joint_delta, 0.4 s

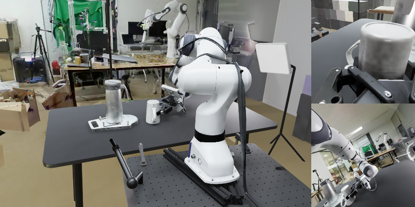R joints -18 62 9 -83 42 82 29, 512 109 61, -48 85 -22, 87 50 1, 79. Camera -774 403 587, 91 -22 -34, -23 -97 2

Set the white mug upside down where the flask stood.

R501503499501492511498509
